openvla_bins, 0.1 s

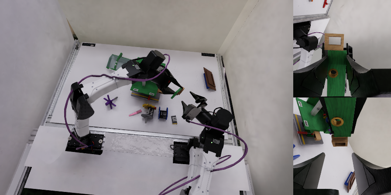R 194 4 737, -63 -67 40, 53 -74 -41, 60. L 147 -39 734, 81 30 50, 53 -74 -41, 38. Camera 922, 2 -47 -88

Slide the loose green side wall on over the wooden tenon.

126 125 130 131 130 127 174 128 128 128 128 128 128 0
